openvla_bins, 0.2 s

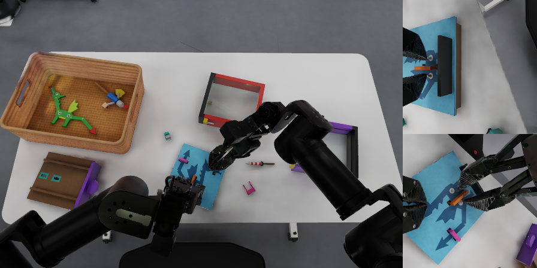R 33 95 866, -58 58 58, -49 -81 33, 0. L -26 142 841, 15 -6 99, -93 -34 12, 22. Camera 872, 2 -39 -92

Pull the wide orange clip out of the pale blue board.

129 130 131 128 128 128 0 128 128 130 130 128 129 0
